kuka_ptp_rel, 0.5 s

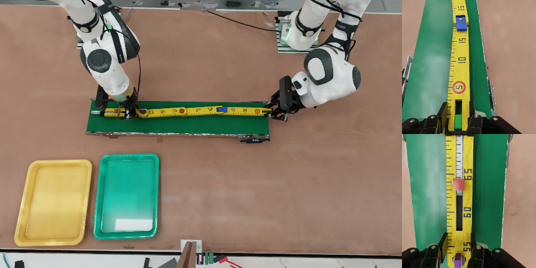R joints 29 11 1 -132 2 146 120, 461 -246 108, 1 4 -100, -100 2 -1, 34. L joints -35 8 21 -139 -60 137 126, 449 303 111, -5 -56 -83, -100 4 3, 34. Camera 865 19 1036, -32 1 -95, -1 100 1

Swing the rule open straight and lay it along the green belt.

R: PTP_REL {A1 0.33, A2 0.10, A3 -0.33, A4 0.18, A5 -0.40, A6 -0.30, A7 0.05}
R: GRIP(0.1)
L: PTP_REL {A1 -0.12, A2 0.04, A3 -0.02, A4 0.09, A5 -0.05, A6 -0.06, A7 -0.12}
L: GRIP(0.4)
